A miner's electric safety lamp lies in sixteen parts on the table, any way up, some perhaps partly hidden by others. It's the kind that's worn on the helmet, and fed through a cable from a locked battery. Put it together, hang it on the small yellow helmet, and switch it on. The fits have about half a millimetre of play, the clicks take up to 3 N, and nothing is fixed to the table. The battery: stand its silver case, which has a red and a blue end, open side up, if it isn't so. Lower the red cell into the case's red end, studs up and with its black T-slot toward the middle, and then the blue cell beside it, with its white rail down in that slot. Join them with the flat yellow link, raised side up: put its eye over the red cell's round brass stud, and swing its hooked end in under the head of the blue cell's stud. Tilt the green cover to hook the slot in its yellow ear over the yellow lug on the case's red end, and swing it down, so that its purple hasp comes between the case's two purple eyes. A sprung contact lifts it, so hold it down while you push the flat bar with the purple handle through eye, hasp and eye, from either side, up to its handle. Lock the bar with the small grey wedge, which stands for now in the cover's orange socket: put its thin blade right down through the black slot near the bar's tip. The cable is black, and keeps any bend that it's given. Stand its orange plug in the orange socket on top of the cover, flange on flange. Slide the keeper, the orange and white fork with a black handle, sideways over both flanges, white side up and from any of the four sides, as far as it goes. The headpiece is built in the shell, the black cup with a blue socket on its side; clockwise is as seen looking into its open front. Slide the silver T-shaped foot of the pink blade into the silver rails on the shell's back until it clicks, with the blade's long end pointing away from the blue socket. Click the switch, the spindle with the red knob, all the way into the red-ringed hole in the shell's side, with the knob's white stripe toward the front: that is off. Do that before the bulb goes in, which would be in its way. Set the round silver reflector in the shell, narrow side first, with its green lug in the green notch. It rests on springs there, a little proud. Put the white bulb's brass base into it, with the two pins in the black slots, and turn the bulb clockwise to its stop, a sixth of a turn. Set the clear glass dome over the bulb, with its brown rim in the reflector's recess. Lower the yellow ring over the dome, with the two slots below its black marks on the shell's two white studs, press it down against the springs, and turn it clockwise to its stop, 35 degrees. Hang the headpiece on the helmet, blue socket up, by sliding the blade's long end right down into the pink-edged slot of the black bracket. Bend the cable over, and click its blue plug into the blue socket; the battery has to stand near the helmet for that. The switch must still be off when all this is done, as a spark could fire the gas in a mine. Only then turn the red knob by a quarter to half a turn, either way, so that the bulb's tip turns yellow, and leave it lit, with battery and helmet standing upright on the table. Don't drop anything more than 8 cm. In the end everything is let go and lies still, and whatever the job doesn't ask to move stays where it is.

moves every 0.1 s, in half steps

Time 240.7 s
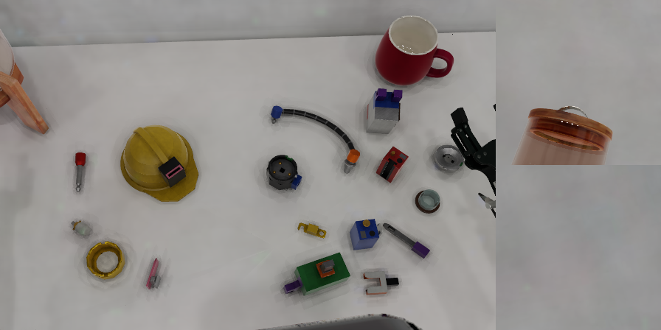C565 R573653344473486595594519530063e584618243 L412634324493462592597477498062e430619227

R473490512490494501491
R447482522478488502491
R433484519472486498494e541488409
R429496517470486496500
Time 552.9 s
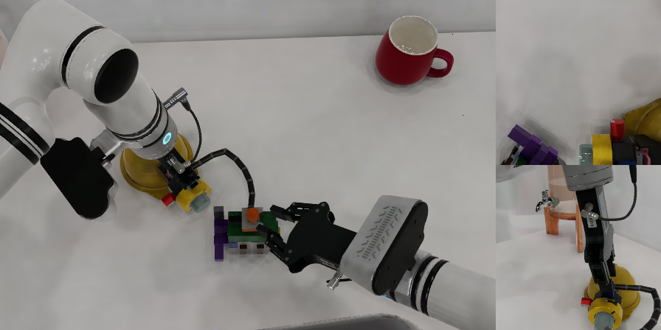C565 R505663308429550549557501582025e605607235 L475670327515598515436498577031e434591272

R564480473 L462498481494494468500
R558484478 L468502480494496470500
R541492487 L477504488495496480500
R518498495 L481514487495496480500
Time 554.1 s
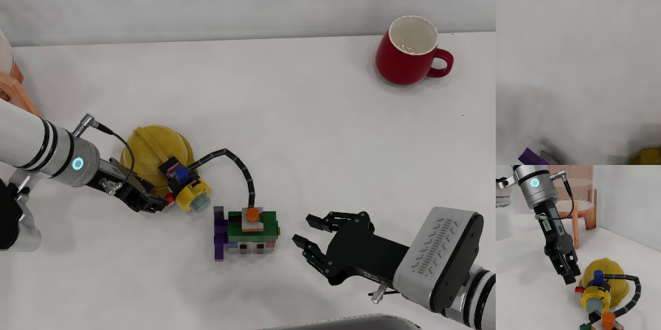C565 R515660304429551549557501582025e614598234 L466677321546588510438524575031e421597262

L496510496500498494500
L500506498
hold
hold
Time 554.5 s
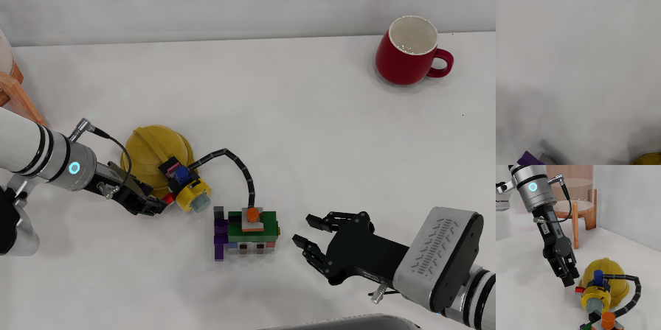C565 R515660304429551549557501582025e614598234 L465678321547588510438525574031e421597261

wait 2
L504504500
L506510500
L504510500
L504510502
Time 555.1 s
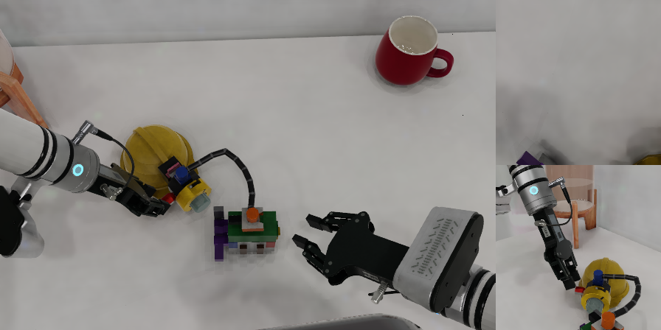C565 R515660304429551549557501582025e614598234 L466680321548587510437526573031e422598261

L506512502
L506508502
L506510502
L506512502
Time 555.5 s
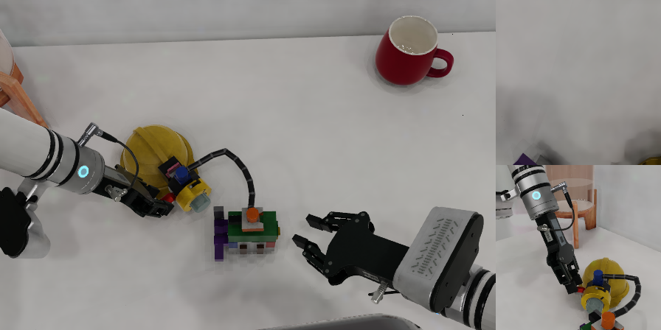C565 R515660304429551549557501582025e614598234 L467682321548587510437526573031e424598262

L506508500
L506508502
L506512502
L506510502
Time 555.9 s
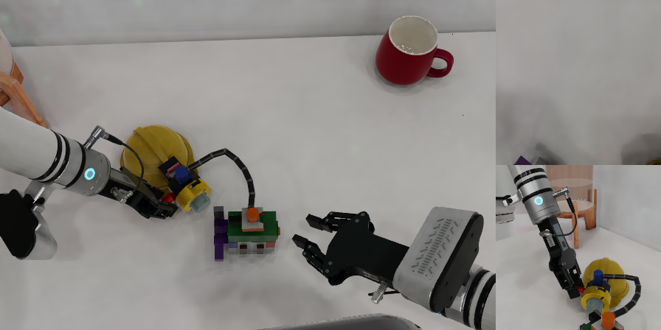C565 R515660304429551549557501582025e614598234 L468684321548587510437526573031e425599262

L504504500500502500476
L502500500500502500476
L500500500500502500486
L502498500500502500492
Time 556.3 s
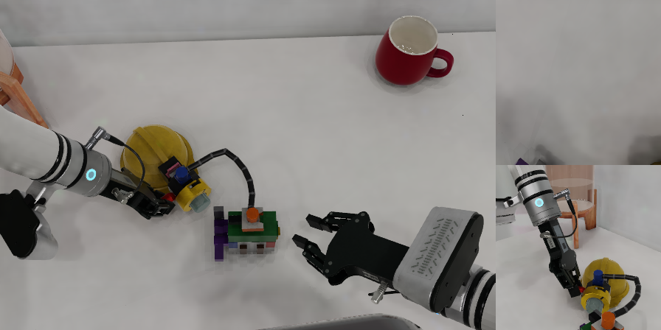C565 R515660304429551549557501582025e614598234 L469684321548587509438526574015e426598263

L502498500500500500492
L502498500500500500492
L500500500
hold
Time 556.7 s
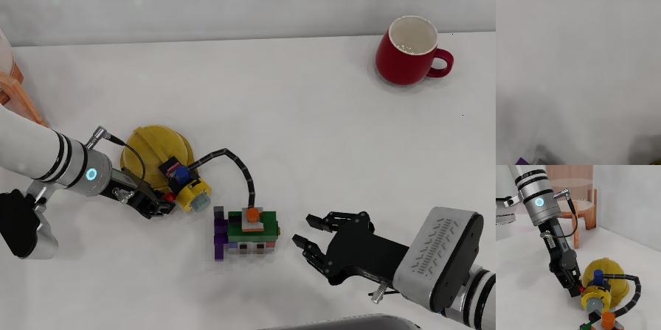C565 R515660304429551549557501582025e614598234 L469684321548587509438526574015e425599262

hold
hold
L500500502513500511490
L498500502526500522490
L496502500532502524490
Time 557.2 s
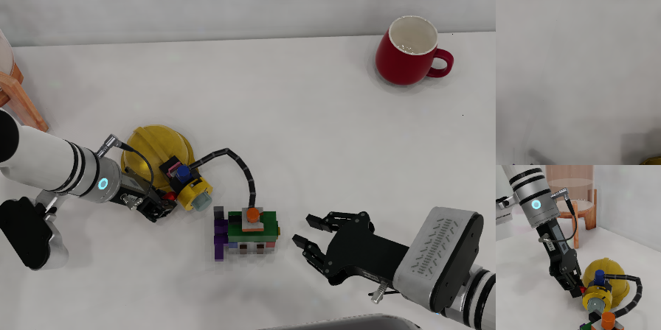C565 R515660304429551549557501582025e614598234 L469684322539590520436511576015e422603256

L496502500532502526490
L496500500530500526490
L498500500530500526490
L498500502532502524490
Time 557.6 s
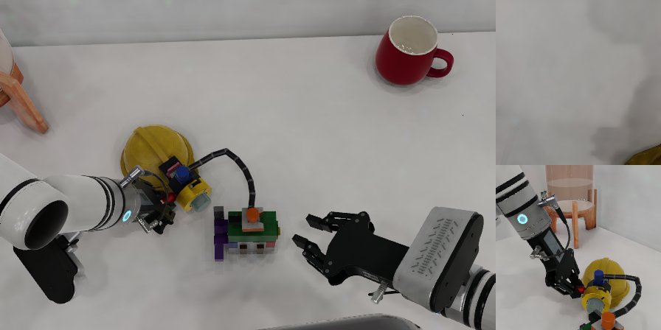C565 R515660304429551549557501582025e614598234 L468684322522589539436482575015e421609246

L498500502532502524490
L498500500530500526490
L498500500530500526490
L498500500530500524490
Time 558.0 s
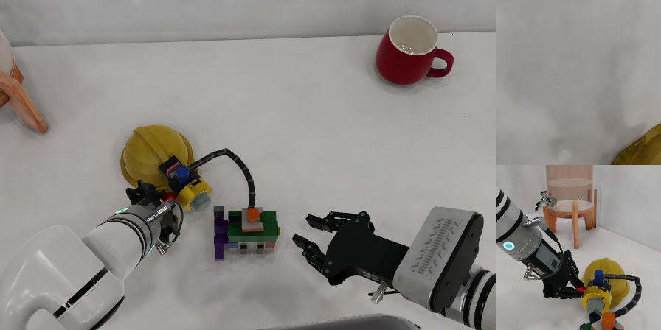C565 R515660304429551549557501582025e614598234 L468684322506581558443455569015e426615237

L498500500530500524490
L498500500530498526490e526516474
L498500500530498526490e525512484
L498500502517502517490
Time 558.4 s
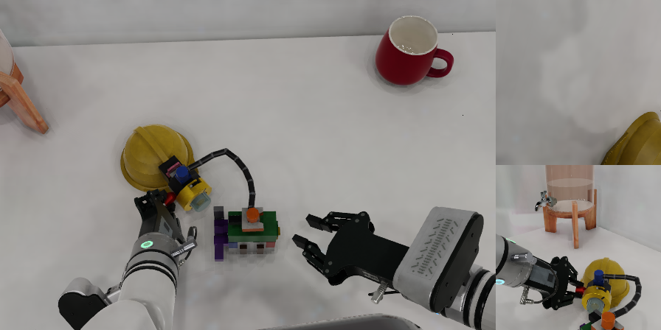C565 R515660304429551549557501582025e614598234 L468683323493567574452433557015e431619232

L498500500504502506490
hold
hold
L498502498500500500514
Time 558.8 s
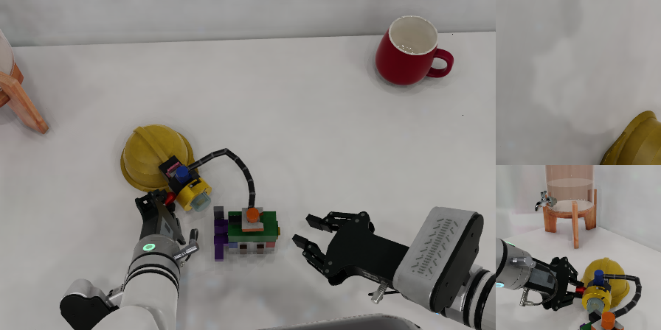C565 R515660304429551549557501582025e614598234 L468683323493567574453432556016e432619231

L498502498500500500513
L498500498500500500510
hold
hold
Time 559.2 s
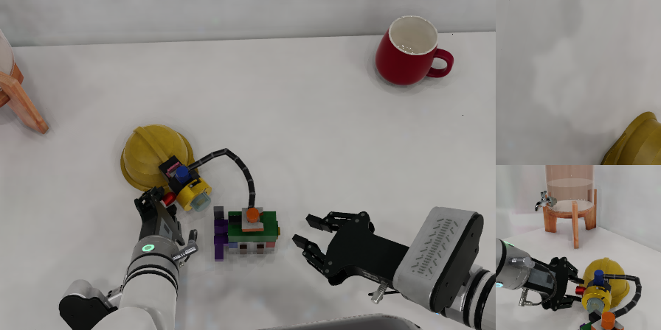C565 R515660304429551549557501582025e614598234 L468683323493567574453432556027e431618231

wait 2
L500502500487498491500
L502502498474496480500
L502496504470496476500
L504496502470498474500e454460562
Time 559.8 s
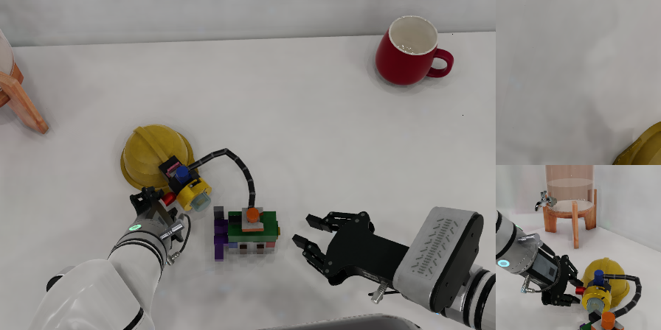C565 R515660304429551549557501582025e614598234 L468684322502579561443451566027e427615237

L502496502472500474500e448454560
L496494506472500476500
L496496506472500476500
L500496504472500474500
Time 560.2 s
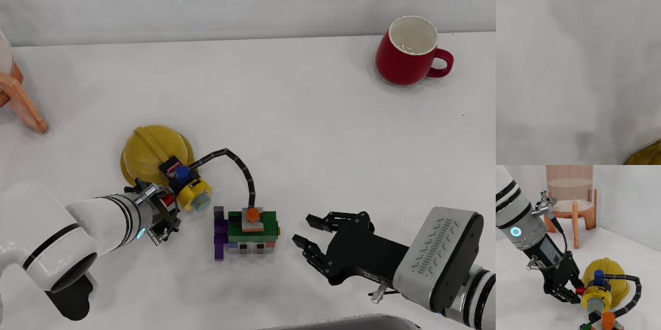C565 R515660304429551549557501582025e614598234 L469684321518589543437477574027e419607247

L498498504470498474500
L498496504470498474500
L500494504472498474500
L502496504472496474500
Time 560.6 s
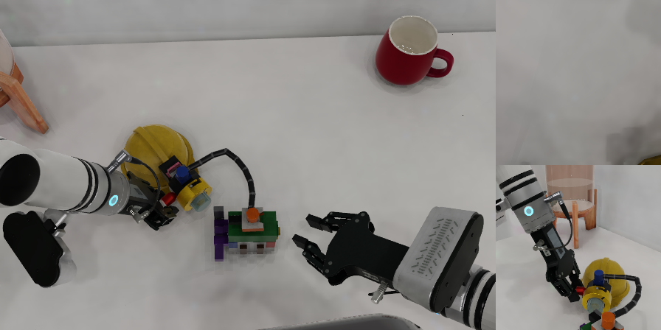C565 R515660304429551549557501582025e614598234 L468684321534591523435505576027e418600255

L502496502470496474500
L506496502468498472500
L510496501481498483500
L512494503494496494500
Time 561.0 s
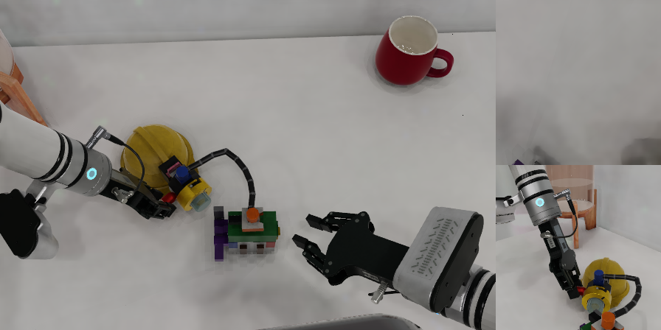C565 R515660304429551549557501582025e614598234 L468684321546588509436526573027e423596264

L508496501
L504498500
L504498500
hold
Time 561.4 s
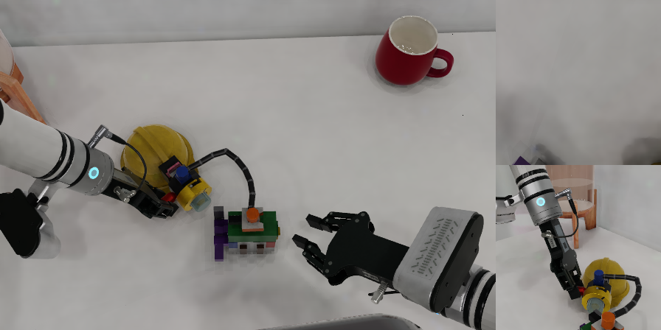C565 R515660304429551549557501582025e614598234 L469684321546588509436526573027e423596264

hold
hold
L502500500500500498480
L502500500500500500480
L500500500500500500488
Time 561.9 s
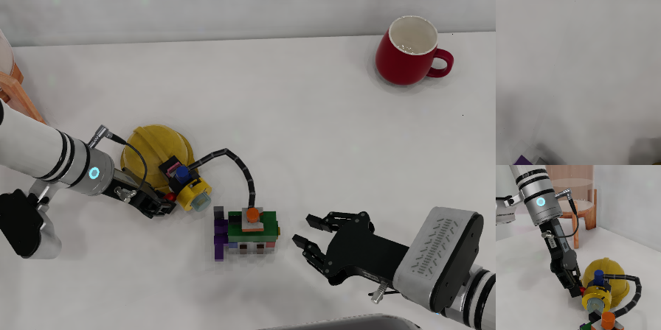C565 R515660304429551549557501582025e614598234 L469684321547588509436526572015e423596264

L500500500502502500493
L500500500500500500493
L500500500500500500493
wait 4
L498500502513500511490
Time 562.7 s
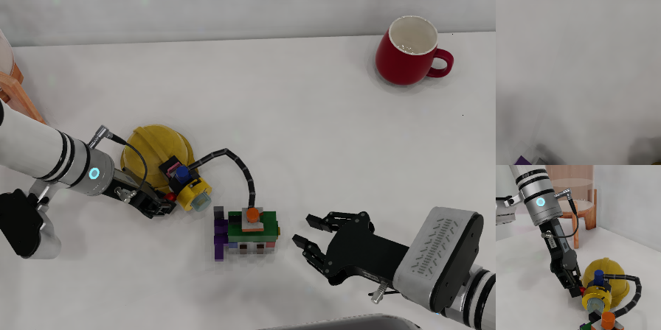C565 R515660304429551549557501582025e614598234 L469684321545589511436524573015e422596263

L498500502526500522490
L496500500532502526490
L494500500530502526490
L494500502530502526490
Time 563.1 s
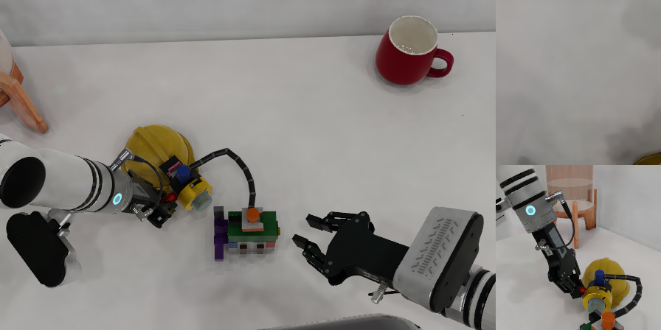C565 R515660304429551549557501582025e614598234 L469684322531591527434501575015e416600255

L494500502532502526490
L496500502532502528490
L498500502530502528490
L498500502530502526490
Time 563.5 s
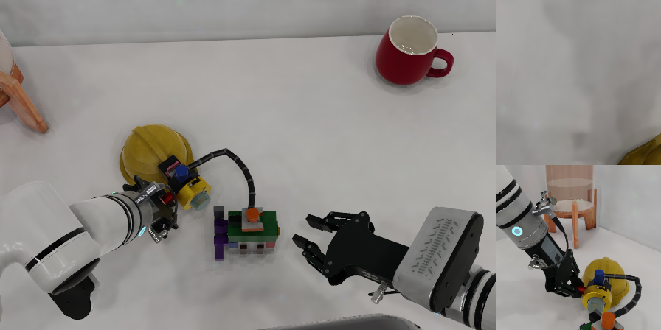C565 R515660304429551549557501582025e614598234 L468684323512586549438468571015e419607248

L498500500530500526490
L498500500530500526490
L500498498528500526490
L500498498528500526490
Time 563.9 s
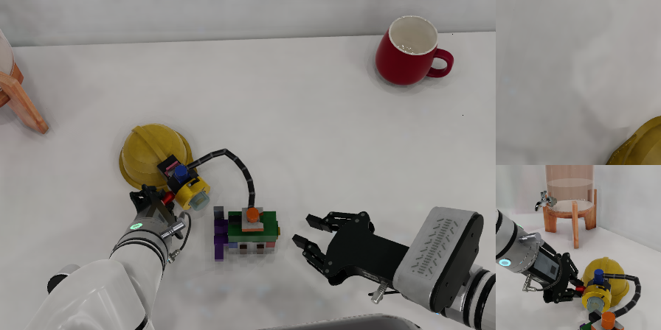C565 R515660304429551549557501582025e614598234 L467683323499576565446445563015e425613241

L500500500530500524490e537522483
L502500500517500513490e520508497
L502500500504500506490
hold
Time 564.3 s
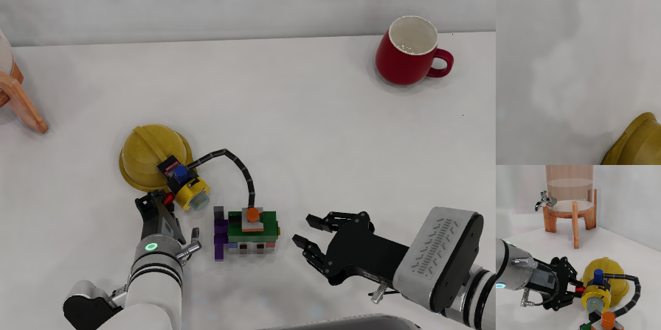C565 R515660304429551549557501582025e614598234 L467683323490567574452432555015e430616239

hold
hold
hold
L500500500500500500514
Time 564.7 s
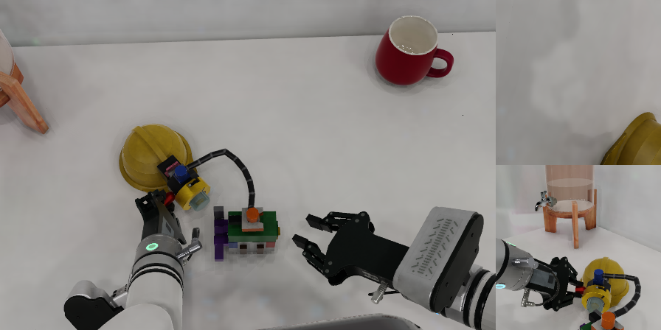C565 R515660304429551549557501582025e614598234 L467683323490567574452432555016e430616239

L500500500500500500514
L500500500500500500511
hold
hold
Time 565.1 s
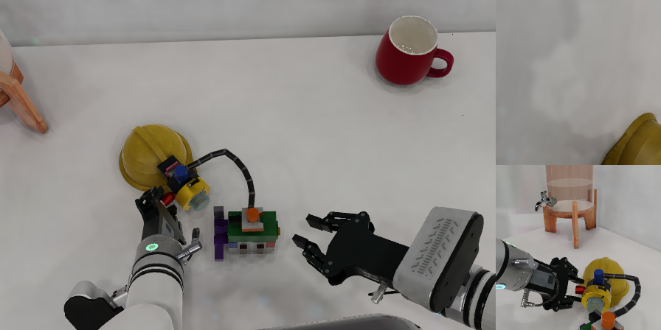C565 R515660304429551549557501582025e614598234 L467683323490567574452432555028e429616239

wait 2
L501484488489500491500
L502470476479500482500
L496456478476500478500
L493452481474500478500
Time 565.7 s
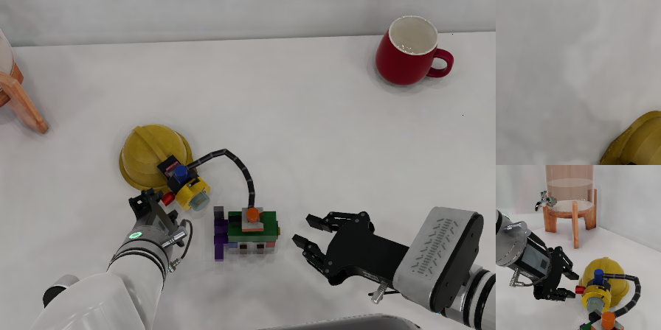C565 R515660304429551549557501582025e614598234 L468677318500578563444448565028e422612241

L491446485474500480500e449454538
L493444484476500480500
L493444486476500480500
L493448484477500482500
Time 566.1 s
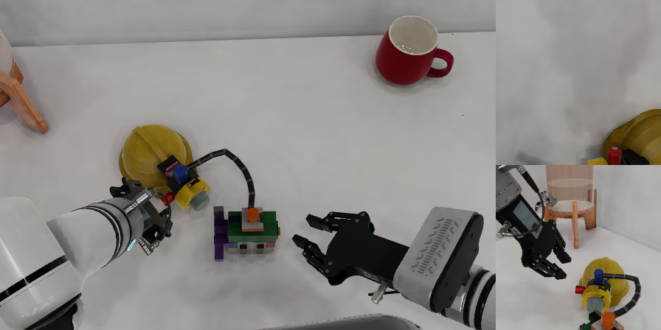C565 R515660304429551549557501582025e614598234 L468666315513587548437470572028e414604247

L493470492487502491500
L496490498
hold
hold
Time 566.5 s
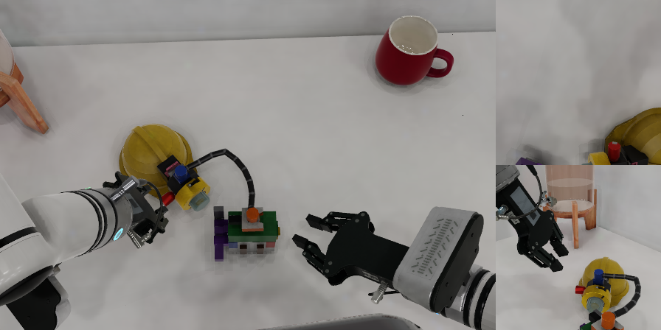C565 R515660304429551549557501582025e614598234 L467664314515588545437474573028e412601249

hold
hold
hold
hold
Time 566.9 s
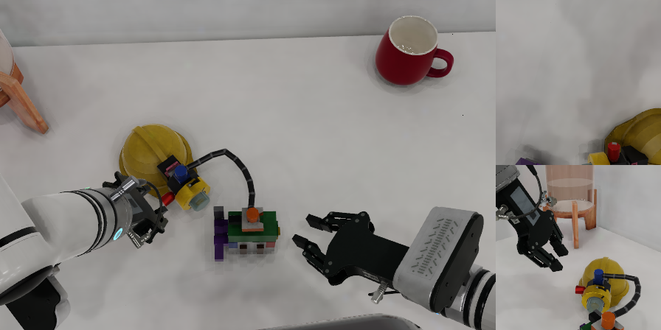C565 R515660304429551549557501582025e614598234 L467664314515588545437474573028e412601249

hold
hold
hold
hold
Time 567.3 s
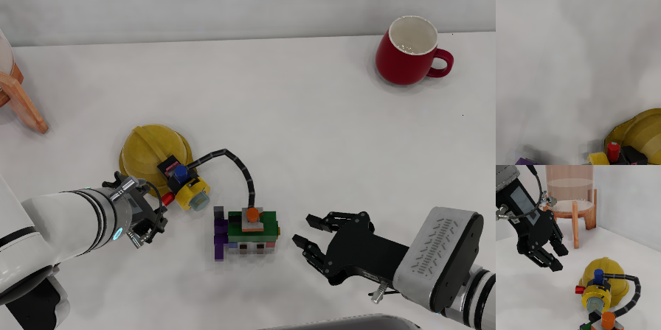C565 R515660304429551549557501582025e614598234 L467664314515588545437474573028e412601249

hold
hold
hold
hold
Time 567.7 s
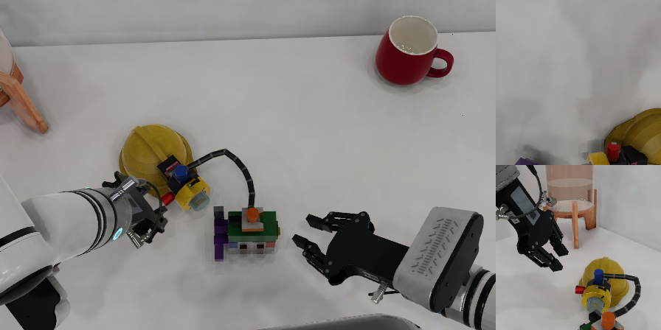C565 R515660304429551549557501582025e614598234 L467664314515588545437474573028e412601249

done
